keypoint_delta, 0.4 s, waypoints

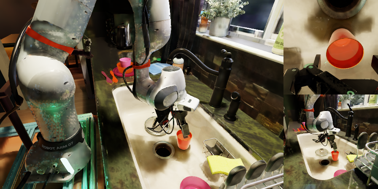R 200 563 573, 26 97 2, -13 1 99, 88. Camera 454, 0 52 85, 100 0 0

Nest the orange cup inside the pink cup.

R513543504506500499503497508
